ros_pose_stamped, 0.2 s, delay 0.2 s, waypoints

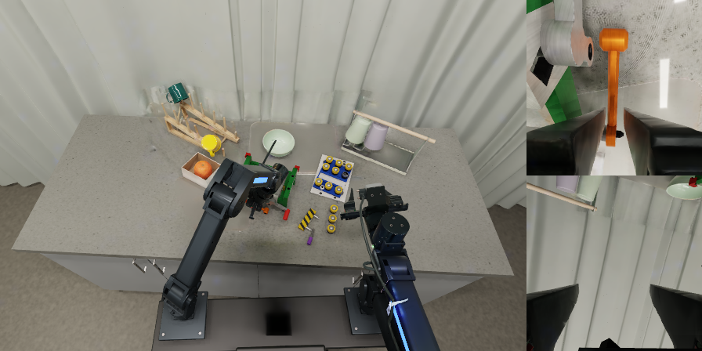R 267 -260 333, 98 -2 -19, -2 98 -22, 72. L 393 70 48, 21 32 -92, -93 34 -9, 17. Camera -164 44 1059, 56 -2 -83, -3 -100 0
right_pose: {position: {x: 0.2672, y: -0.2605, z: 0.3332}, orientation: {x: -0.077, y: 0.769, z: -0.078, w: 0.630}}
right_gripper: {position: 0.0723}
left_pose: {position: {x: 0.3927, y: 0.0697, z: 0.0482}, orientation: {x: -0.568, y: 0.799, z: 0.073, w: 0.182}}
left_gripper: {position: 0.0174}

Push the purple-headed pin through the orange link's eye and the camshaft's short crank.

right_pose: {position: {x: 0.2606, y: -0.2236, z: 0.2513}, orientation: {x: -0.428, y: 0.787, z: -0.164, w: 0.413}}
right_gripper: {position: 0.0341}
left_pose: {position: {x: 0.3991, y: 0.0963, z: 0.1413}, orientation: {x: -0.571, y: 0.801, z: 0.063, w: 0.171}}
left_gripper: {position: 0.0172}
